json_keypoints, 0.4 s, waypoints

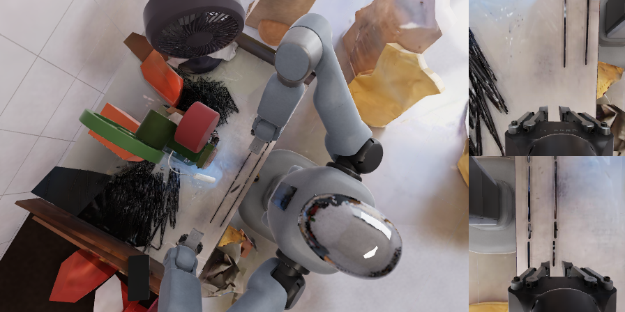R 240 -168 32, -1 0 -100, 100 1 -1, 20. L 263 328 75, 0 -1 -100, -100 0 0, 19. Camera 272 3 1272, 2 -4 -100, -86 -51 0
{"right": {"points": [241.2, -168.3, 152.0, 220.1, -168.2, 32.2, 259.7, -167.7, 31.8]}, "left": {"points": [263.5, 329.4, 195.2, 243.7, 328.1, 75.3, 282.5, 328.2, 75.2]}}

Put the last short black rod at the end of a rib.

{"right": {"points": [260.1, -242.9, 181.6, 239.5, -242.7, 61.8, 279.1, -242.5, 61.5]}, "left": {"points": [263.8, 329.6, 195.2, 243.5, 328.3, 75.3, 283.2, 328.4, 75.1]}}
